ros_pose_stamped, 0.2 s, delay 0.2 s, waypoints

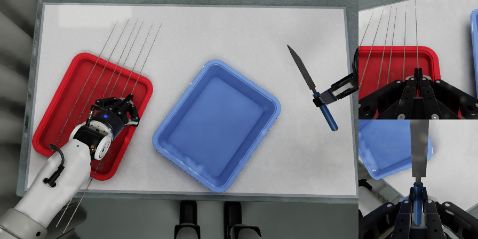R 436 -204 197, -23 32 -92, 46 -79 -39, 15. L 465 262 50, 66 -29 -69, -39 -92 1, 4. Camera 290 113 837, 15 1 -99, 2 -100 -1
right_pose: {position: {x: 0.4363, y: -0.2042, z: 0.1970}, orientation: {x: -0.944, y: -0.260, z: 0.071, w: 0.189}}
right_gripper: {position: 0.0154}
left_pose: {position: {x: 0.4649, y: 0.2625, z: 0.0499}, orientation: {x: 0.902, y: -0.182, z: 0.382, w: 0.081}}
left_gripper: {position: 0.0040}

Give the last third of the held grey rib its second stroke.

right_pose: {position: {x: 0.4369, y: -0.2041, z: 0.1969}, orientation: {x: -0.944, y: -0.260, z: 0.070, w: 0.189}}
right_gripper: {position: 0.0000}
left_pose: {position: {x: 0.4642, y: 0.2637, z: 0.0260}, orientation: {x: 0.904, y: -0.182, z: 0.380, w: 0.079}}
left_gripper: {position: 0.0175}
